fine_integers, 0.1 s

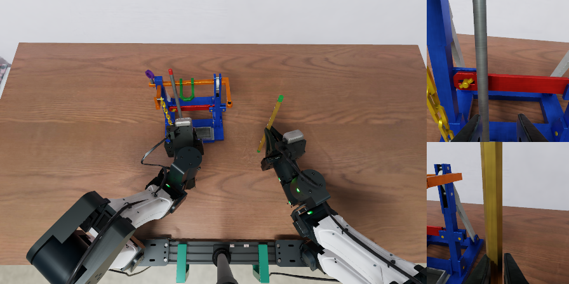R 307 -121 191, 95 31 -6, 31 -95 -6, 11. L 352 111 128, 97 5 -26, 7 -100 5, 27. Camera 60 34 796, 34 -1 -94, 0 -100 1
30673,-12143,19124,-21026,-2725,-19535,1101,35194,11062,12838,24865,1319,19138,2692

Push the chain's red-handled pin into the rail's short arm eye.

30662,-12150,19113,-21014,-2723,-19547,0,33068,10798,9027,24619,-2656,17531,2692
